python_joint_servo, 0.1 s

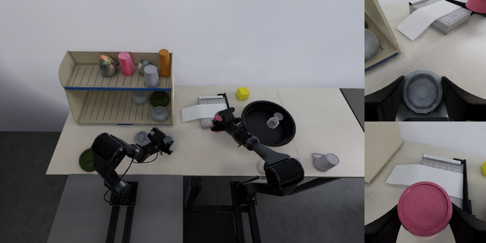R joints 21 79 -35 -22 0 21, 343 -191 167, 73 25 -64, 34 -94 3, 65. L joints -32 96 -16 8 -41 -1, 269 92 78, 61 -53 -59, -66 -75 -1, 56. Camera -181 33 1017, 52 -2 -86, -1 -100 2
right.servo_j([0.360, 1.370, -0.606, -0.391, -0.001, 0.363])
right.gripper.move(0.065)
left.servo_j([-0.564, 1.684, -0.286, 0.137, -0.708, -0.019])
left.gripper.move(0.056)

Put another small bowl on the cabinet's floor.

right.servo_j([0.467, 1.431, -0.607, -0.277, -0.049, 0.268])
right.gripper.move(0.025)
left.servo_j([-0.569, 1.595, -0.299, 0.153, -0.635, -0.047])
left.gripper.move(0.014)
